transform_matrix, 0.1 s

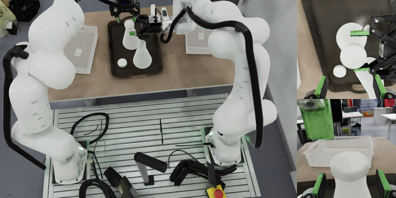R 577 27 144, 4 100 0, 100 -4 0, 73. L 558 37 221, 1 0 -100, -9 -100 0, 70. Camera -268 0 1120, 40 -3 -92, -10 -99 -2
right matrix: -0.004 0.999 0.043 0.577 0.004 -0.043 0.999 0.027 1.000 0.004 -0.004 0.144; gripper: 0.073
left matrix: 0.996 -0.093 0.013 0.558 -0.093 -0.996 0.002 0.037 0.013 -0.003 -1.000 0.221; gripper: 0.070

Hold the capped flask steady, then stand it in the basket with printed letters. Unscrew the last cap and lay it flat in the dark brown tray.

right matrix: -0.005 0.999 0.042 0.577 0.003 -0.042 0.999 0.027 1.000 0.005 -0.003 0.144; gripper: 0.074
left matrix: 0.985 -0.172 0.002 0.573 -0.172 -0.985 0.001 0.030 0.002 -0.001 -1.000 0.215
